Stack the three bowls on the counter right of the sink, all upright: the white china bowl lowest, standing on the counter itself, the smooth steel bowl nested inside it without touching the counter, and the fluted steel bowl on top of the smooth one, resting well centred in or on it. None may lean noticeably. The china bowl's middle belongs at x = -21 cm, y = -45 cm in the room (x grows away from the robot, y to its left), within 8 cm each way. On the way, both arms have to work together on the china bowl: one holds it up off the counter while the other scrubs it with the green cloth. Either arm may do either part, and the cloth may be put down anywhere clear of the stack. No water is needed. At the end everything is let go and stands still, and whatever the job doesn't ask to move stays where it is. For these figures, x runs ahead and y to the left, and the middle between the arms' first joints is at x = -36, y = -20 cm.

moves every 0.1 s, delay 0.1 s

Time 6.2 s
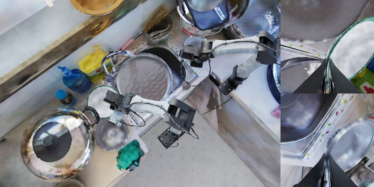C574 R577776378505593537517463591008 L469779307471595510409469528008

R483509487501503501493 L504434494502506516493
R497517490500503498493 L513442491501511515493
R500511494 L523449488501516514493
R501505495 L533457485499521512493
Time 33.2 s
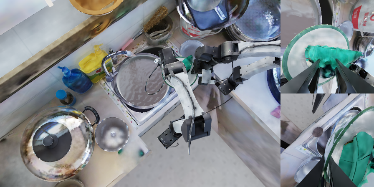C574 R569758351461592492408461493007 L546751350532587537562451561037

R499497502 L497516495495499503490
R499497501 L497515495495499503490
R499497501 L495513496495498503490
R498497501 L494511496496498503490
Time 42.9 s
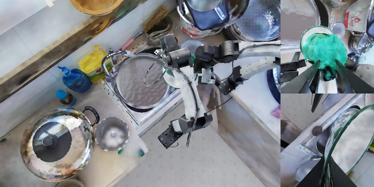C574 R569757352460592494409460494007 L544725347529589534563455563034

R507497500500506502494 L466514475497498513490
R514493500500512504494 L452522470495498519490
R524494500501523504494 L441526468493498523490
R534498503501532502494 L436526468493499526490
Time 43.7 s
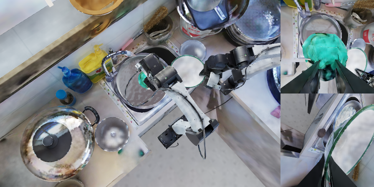C574 R581754346458591506413458527007 L508731331487592537569481570034

R519502519505552502494 L438538469486501515490
R513495519505552506494 L438544472485501510490
R510491521507553508494 L441549475485501506490
R508490523508553509494 L444551476485501502490
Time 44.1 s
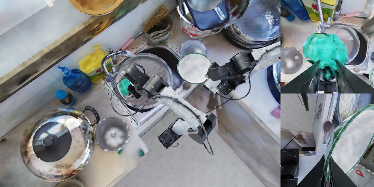C574 R589755345470593521430464562007 L485739324470590531568498573034

R510494527509554508494 L444543480486501501490
R512496529511554507494 L440535485487501501490
R514495533512554507494 L441538487488500500490
R515495537513552507494 L440538488489500500490
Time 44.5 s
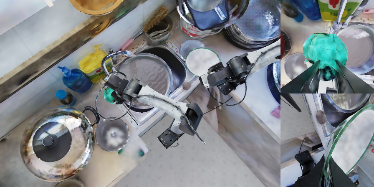C574 R592755347484593532463464586007 L468750319469592522568505573034

R524499544514551504494 L453539489490500499490
R535504551516551500494 L462540491491500499490
R543504555515549499494 L477546493492500497490
R549504557513547498494 L486552492493499495490
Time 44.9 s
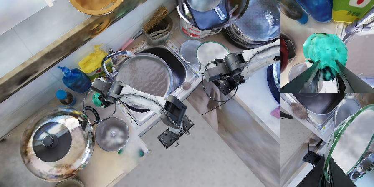C574 R598755355501593538511463592007 L452762317468594516567510573034

R554508557512543497494 L492555492493499494490
R556512554511539495494 L498560491493499493490
R546531541510527490494 L501556492494499493490
R536547530509516486494 L503550492495499493490
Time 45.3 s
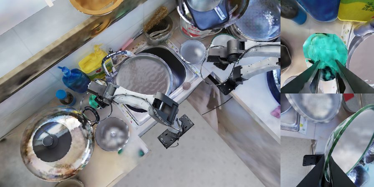C574 R609758369516593534555463575007 L446774318468594514567512573034

R529549519508507485494 L499529495496499496514
R530543514507503483494 L495513498497499499512
R529531511507501485494 L496508498497499499524
R528525511508500486494 L496508498497499499514
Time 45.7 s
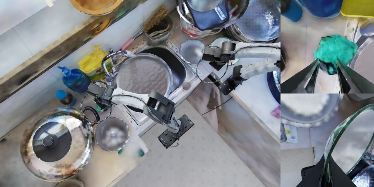C574 R609773373520593532563463569007 L445779318469594514567512573048

R528520510508500486494 L501495497498499500507
R529519510508500486494 L506483495498499501500
R529513510508500486494 L516466493
R529508510508500487494 L523449492500497502500
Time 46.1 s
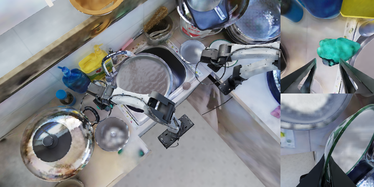C574 R609779373521592532562462568007 L446777317470594513568511573059

R528507508506500487516 L533453483503488500500
R528506507506500487516 L541467473505478496500
R528506507506500487526 L544486467508468491500
R528507506505500487515 L544502461511460488500
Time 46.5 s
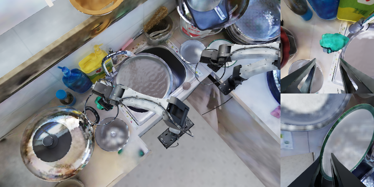C574 R610780374522591535561459568029 L457758310467593514556508582059

R515492506506500494507 L539508462513457488500
R500476505505500501500 L539508464515455488500
R491460500505501504500 L538508465515455488500
R484448497504501507500 L537509465516455488500
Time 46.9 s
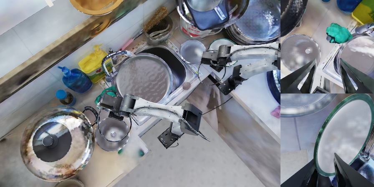C574 R615777374530588536557453567035 L467757298467594513522494597059

R476452494503498506500 L534513463516455487500
R469458492501495504500 L533515462516455487500
R449475491498487504507 L530519461516456487500
R434490490496480503507 L528521461516456487500
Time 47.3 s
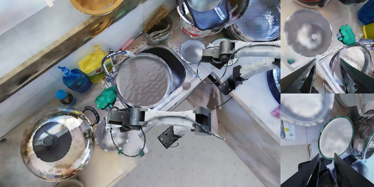C574 R605761372525588540554453570039 L477758282467593513469476592059

R427498489494473503507 L526527460516457485494
R424500488492469502500 L524533460516457483494
R433508490492470500500 L520537461516459484492
R442517492492472498500 L515540463516460486495
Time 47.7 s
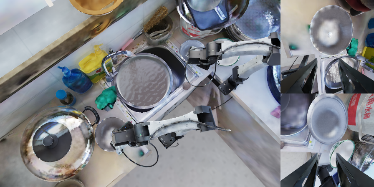C574 R581762372509591541537458583045 L483763266469594512429469564051

R470525495493479495500 L506536477511472491495
R490527497494486494500 L498531490508483494500
R502518497495492495500 L501523501505491495500
R507513496496496495500 L506520504505495493500
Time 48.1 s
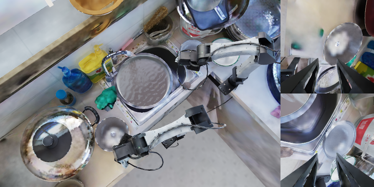C574 R573769372505591540522460589045 L481769259468594512417466545047

R504508496496498497500 L510517504504496493500
R502506496497498498500 L509516504503498493500
R502506495497499498500 L510515504503498493500
R503506496497499499500 L510515503503498493500
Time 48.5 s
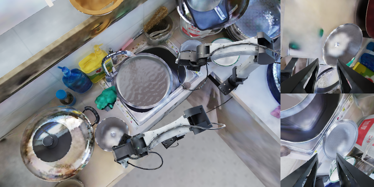C574 R574770372506592540519460590045 L481770259468594512416466542046

R502505496497500499500 L509513503502498494500
R502503497 L506509502501499496500
R500501498 L504504501
L502502500
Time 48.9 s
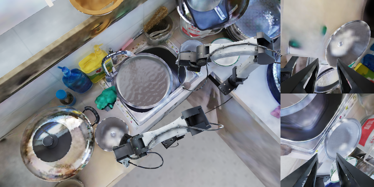C574 R574771371507593537518462591045 L483773260472595514414469540046

L502501500
hold
hold
R500505503 L500507501
R500511505 L499514502
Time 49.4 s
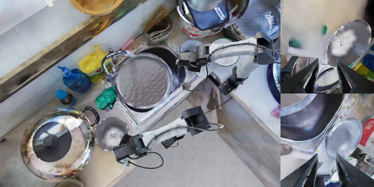C574 R574771371507593537518462591045 L483773260472595514414469540046

R501521508 L496522503
R503526509 L493526503
R504524509 L493524505
R504519507 L494520505
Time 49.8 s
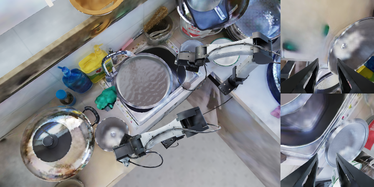C574 R574778373506593537520463591045 L482781261473595515414469540046

R503511505500498499487 L495511503499500501485
R502505502500498499487 L496504501499500501485
R501501501500499499461 L497500500499500501461
R500500500500499500467 L496499499499500501468
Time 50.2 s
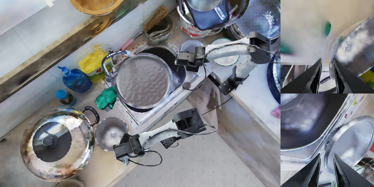C574 R575782375507593537518463591022 L482785262474595515413470539021

R500500500500499500491 L496499499499501501490
R500499501501500500494 L497499499
R500498502502500500494 L497500499
R500498502502500500494 L497500499
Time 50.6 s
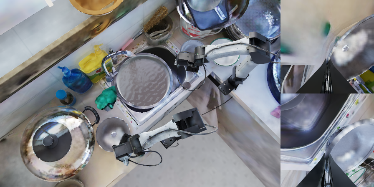C574 R575782374507593535518464592007 L482785262473595515413469539003

R491480503502500505494 L497500499
R483462504503500509494
R482443505503500510494
R481429505503500511494
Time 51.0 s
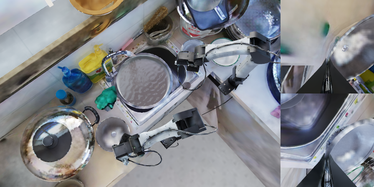C574 R575779374508593535517464592007 L481785262472595515413469539003

R494428504503503510494
R506433503503505509494
R532459502502512506494
R551482502502518504494
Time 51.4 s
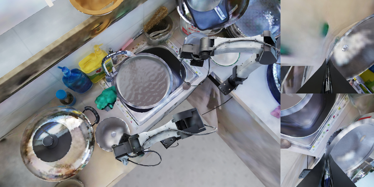C574 R578759374507593535521464591007 L481784262472595515414469540003

R563495502502523503494
R567500501502524502494
R560498502502524503494
R559498503502524503494
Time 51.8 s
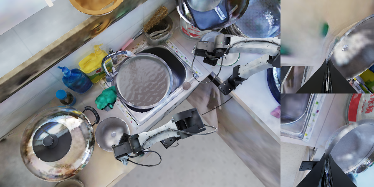C574 R597759374515593534537463585007 L481784262472595515414469540003

R547499502501520502494
R536501501501515501494
R518500500501509501494
R509500500501505500494
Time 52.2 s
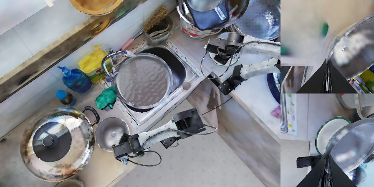C574 R612759375521593531553463576007 L481784262472595515414469540003

R503498500
R503498500
R503498500
R503498500
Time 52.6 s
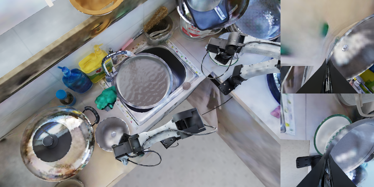C574 R613759375522593530554462575007 L481784262472595515414468540003

R503498500
R502498500
hold
hold
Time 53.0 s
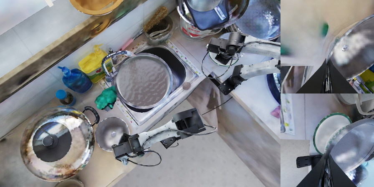C574 R613759375522593530556462574007 L481784262472595515414468540003

hold
hold
R498509500499498501494
R496517500497497502494
R494531499494496502494
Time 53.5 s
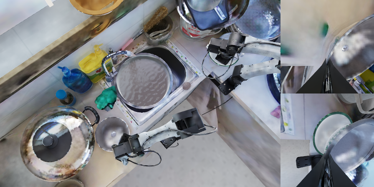C574 R614760375522593530556462574007 L481784262472595515414468540003

R492539496492494501494
R494536494491494500494
R496529493492495499494
R497522495495496500494
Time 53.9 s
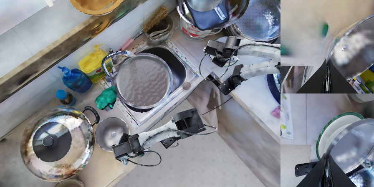C574 R612771375519594527556466576007 L481784262472595515414468540003

R496518496496497501494
R497512497497497501494
R497507497497498501494
R497504497497498501494
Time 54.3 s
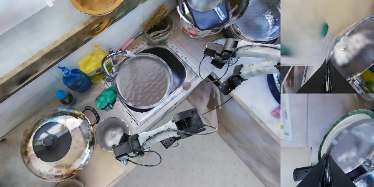C574 R612776375518595526555468577007 L481784262472595515414468540003

R497504497497498501494
R497504497497498501494
R497504497497498501494
R497503497
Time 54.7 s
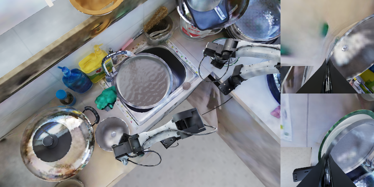C574 R612776375518595526554468578007 L481784262472595515414468540003

R498502497
R498502497
R498502497
R499501498
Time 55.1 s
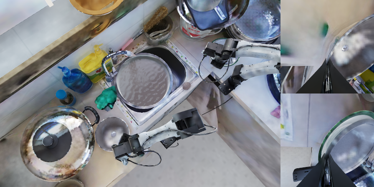C574 R612776375517595525554469579007 L481784262472595515414468540003

R499501498
hold
hold
hold
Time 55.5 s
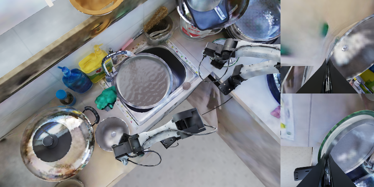C574 R611777374517596524554471579007 L481784262472595515414468540003

hold
R501499501501500500514 L507490500499499502498
R501499502501500500509 L513481500498499503498
R502499503501500500513 L525470507498500503498
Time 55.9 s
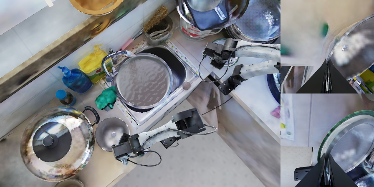C574 R611777374517595524554470579013 L481784262473595514414470540003

R502499502500500500506 L532461517501501505498
R494486502501500503509 L532457538503504506498
R486473501502500505506 L531459556505506506498
R482460498503500506507 L528455567507507507498
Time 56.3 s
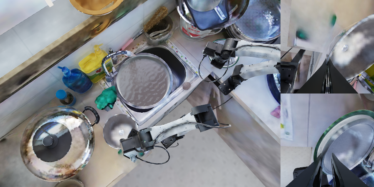C574 R612774375518595524553470579026 L495772270476597510416474547003

R482453495503500507505 L527451567509506508498
R491447494503503507500 L529455563510508507498
R496442495504505509500 L529458559510510507498
R510440506508513512500 L534466555510514505498
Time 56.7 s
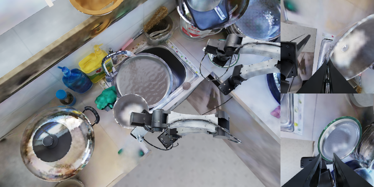C574 R610762372517596524553471580030 L505763288477596515424473559003

R524442515510520514500 L537471552510517503498
R534448522513523516500 L538477551509521500498
R537453525515522517500 L539481551508524498498
R539458525515520512500 L542482550508526497498
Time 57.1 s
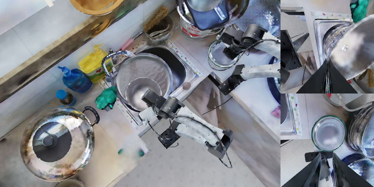C574 R617745376508596528573475563030 L517758304482596522444471578003

R540461523513518506500 L545482550508528497498
R539467521508517501507 L550480550508528497498
R536473521504517498507 L553478551509528497498
R533477519504515500507 L560477551509527497498
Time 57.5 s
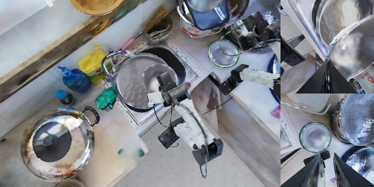C574 R631734383510592538590476535035 L532757319493596526477474594003

R531480518505513502505 L566477550508527496498
R532480518508513504509 L573476547507525495498
R533479519509513505507 L575475544507523494498
R536483520508515506511 L577475542506522493498
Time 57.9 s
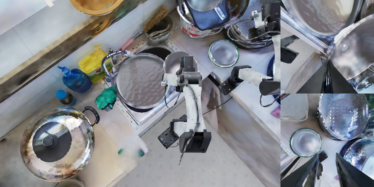C574 R643730389517591539597477511046 L552755336502596526512474596003

R538487522508517507509 L577475541506522493498
R530494518506513507509 L577476543505522493498
R521498513504510507505 L577477543505521493498
R510496508503504505500 L574481546504520492498
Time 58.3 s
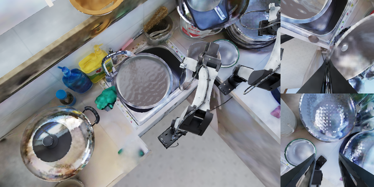C574 R657730396519591538598485486059 L579752352510596524540474588003

R503494505503501502500 L572484548504519492498
R500491503504499500500 L566489546503516492498
R501491502504500499500 L562493541501515492498
R501491502504500499500 L547496526499512493498
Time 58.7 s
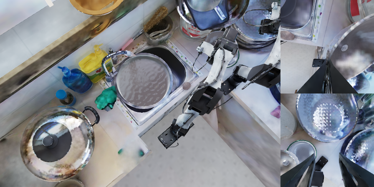C574 R658730397517591537598488485059 L597754368513596524552473581003

R501491502504500499500 L535497515498510493498
R501491501503500499500 L522491504498506493498
R501493501 L515484500500504492498
R501495500 L513480498501503491498
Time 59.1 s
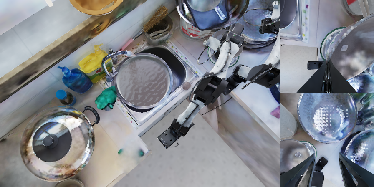C574 R658729397517591539598488485059 L605760374512597519559477578003

R500498499 L512479497501503491498
L512479497501503491498
L512480497501502491498
L510483497501502492498
